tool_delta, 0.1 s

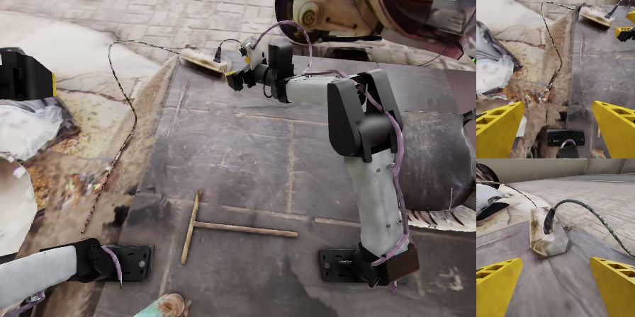R 1 497 550, -71 33 62, 66 3 75, 94. L -357 244 230, 2 89 47, 100 -1 -3, 94. Camera 548, 0 92 39, 100 0 0

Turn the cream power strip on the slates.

R507494506502504497500
